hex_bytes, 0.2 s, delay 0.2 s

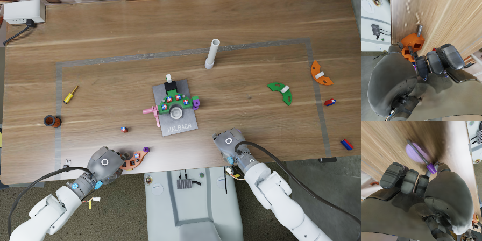R 152 869 44, 14 99 6, 28 2 -96, 15, tips -51 -149 233, -51 -170 232, -27 -142 136, -6 -143 132, 16 -145 128. L -217 860 -26, 0 100 1, 33 -1 94, 32, tips -49 148 227, -49 191 228, -21 153 128, -1 156 123, 20 157 118. Camera 888, 0 99 16, 100 0 0

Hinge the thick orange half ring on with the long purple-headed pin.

7AC76972F82B655866FE8800800800800800800800800800800800800800800800800800800800800800CC7800800800800800800800800800800800800800800800
